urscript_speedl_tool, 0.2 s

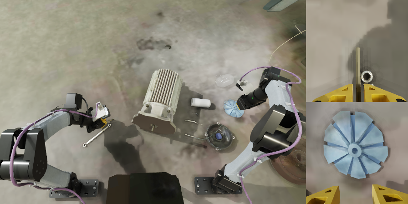R 453 794 391, -5 99 13, 93 0 37, 27. L -230 841 317, 58 79 20, 38 -5 -92, 6. Camera 886, 1 89 45, 100 -1 0

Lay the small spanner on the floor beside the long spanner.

speedl(in_tool([0.000, 0.000, 0.000, 0.00, 0.00, 0.00]), a=5) # right
rq_move(180) # right
speedl(in_tool([-0.086, 0.000, -0.080, 0.46, 0.01, -0.52]), a=5) # left
rq_move(255) # left
